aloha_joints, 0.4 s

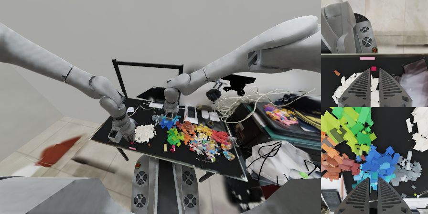R joints 32 -22 -127 -105 -11 -11 57, 380 -50 51, 30 -7 -95, 22 97 0, 21. L joints -57 45 160 -126 32 -24 -36, 192 229 34, 1 1 -100, 23 97 1, 22. Base. Camera -108 25 597, 75 1 -67, 0 -100 -1
[-0.988, 0.793, 2.792, -2.207, 0.553, -0.414, -0.636, 0.19, 0.565, -0.392, -2.219, -1.841, -0.192, -0.190, 1.003, 0.18, 0.000, 0.000, 0.000]

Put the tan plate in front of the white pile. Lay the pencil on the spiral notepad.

[-1.002, 0.834, 2.769, -2.211, 0.545, -0.453, -0.668, 0.19, 0.584, -0.397, -2.234, -1.848, -0.179, -0.190, 0.996, 0.18, 0.000, 0.000, 0.000]
